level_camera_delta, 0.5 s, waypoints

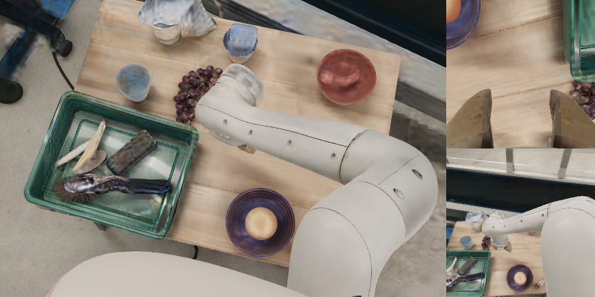R 26 1192 397, 4 100 7, -89 0 45, 78. Camera 1307, 0 95 30, 100 0 0

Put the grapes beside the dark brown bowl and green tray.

R396523609491460503504
